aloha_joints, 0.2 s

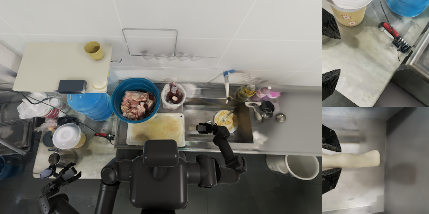R joints 5 -47 21 -83 24 -2 49, 325 -344 161, 17 30 -94, 99 -3 16, 32. L joints 69 11 74 -103 -6 -28 -73, -24 591 415, 35 -7 -93, -76 -60 -24, 59. Camera 71 -16 1626, 30 2 -96, 2 -100 -1
[1.205, 0.200, 1.285, -1.801, -0.102, -0.491, -1.283, 0.63, 0.090, -0.822, 0.361, -1.453, 0.425, -0.031, 0.862, 0.34]

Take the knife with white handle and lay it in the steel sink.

[1.243, 0.197, 1.313, -1.639, -0.136, -0.571, -1.171, 0.63, -0.057, -0.695, 0.471, -1.122, 0.497, -0.174, 0.742, 0.00]
